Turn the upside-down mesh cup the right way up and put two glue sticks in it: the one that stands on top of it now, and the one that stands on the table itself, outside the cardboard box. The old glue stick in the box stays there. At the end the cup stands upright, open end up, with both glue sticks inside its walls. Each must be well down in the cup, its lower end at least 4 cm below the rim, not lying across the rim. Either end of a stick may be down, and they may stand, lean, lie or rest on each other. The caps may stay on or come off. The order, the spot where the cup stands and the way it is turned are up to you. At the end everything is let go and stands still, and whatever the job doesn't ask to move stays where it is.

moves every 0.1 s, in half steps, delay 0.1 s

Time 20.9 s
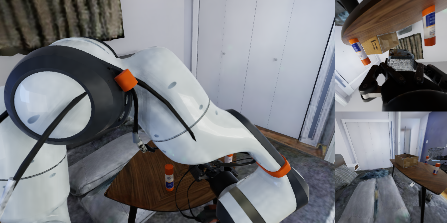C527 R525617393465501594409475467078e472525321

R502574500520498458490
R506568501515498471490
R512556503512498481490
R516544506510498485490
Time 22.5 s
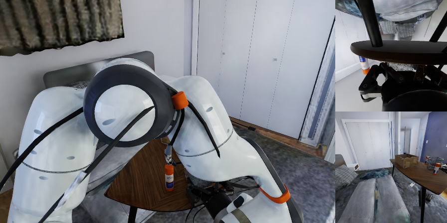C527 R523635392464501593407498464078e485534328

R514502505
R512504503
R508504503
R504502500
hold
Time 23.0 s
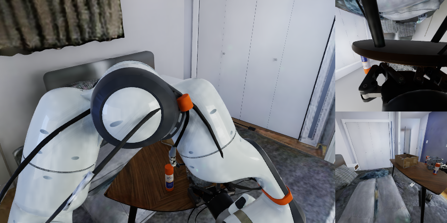C527 R525635393464499593407500464078e486535329

hold
hold
hold
R500502500498500500514
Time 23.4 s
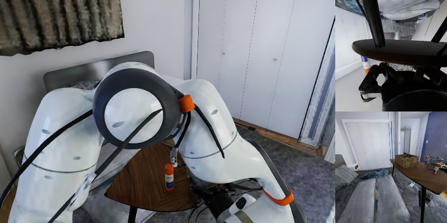C527 R525635393464499593407500464078e487535329

R500502500498500500510
R500502500498500500510
hold
R511500471
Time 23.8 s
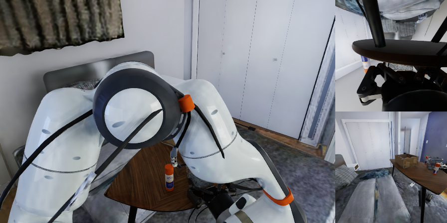C527 R525635393464499593407500464088e487535329

R522498444
R519498446
R521486430494498499500
R518474423490498499500
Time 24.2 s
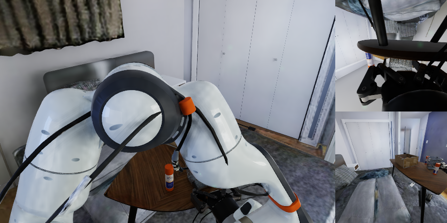C527 R529635387467500594406500467088e487535327

R518464417488496501500
R510430435476500500500
R502398454464504500500
R494380477452508497500
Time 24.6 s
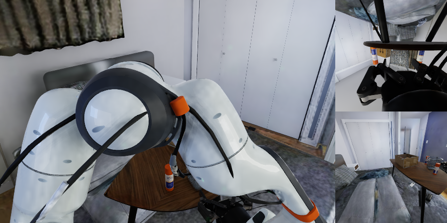C527 R534632376468509594405498468088e481530321

R484368494446510495500
R477376508446512495500
R474394516446514495500
R478422522446514497500
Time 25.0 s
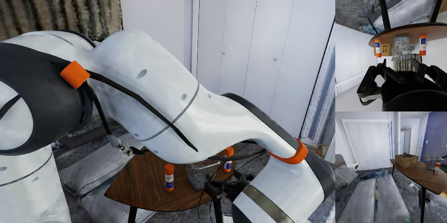C527 R537614377474536590403493475088e460521311

R483448527446514497500
R495470534446516497500
R504486537446516497500
R512498541446516497500
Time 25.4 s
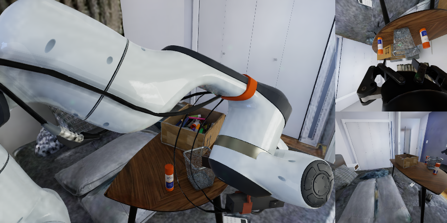C527 R537607382481559579402490484088e444518304

R522502544444514497500
R532504547444516495500
R537506550444516495500
R543508550444516495500
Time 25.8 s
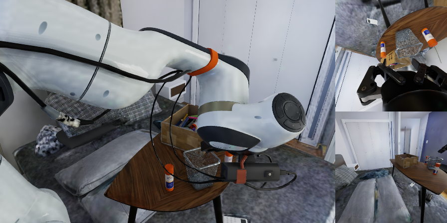C527 R540607389488578561401490493088e442518307

R549512553446516495500
R553514553446516495500
R555516556446516495500
R557522556444518493500
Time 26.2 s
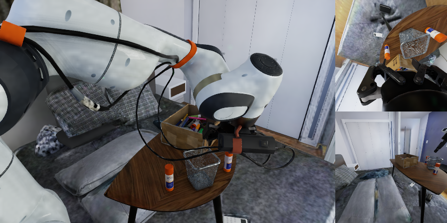C527 R544608397493592539400492502088e447519314

R553526553446518495500
R541520538460514496500
R535524530466512499500
R530526517470510499500
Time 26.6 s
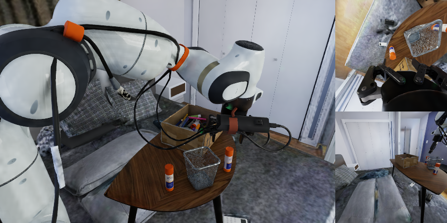C527 R549612404498598519401496510088e456520322

R527524511472510497500
R521520512474508497500
R515518510480506498500
R512514505484506498500
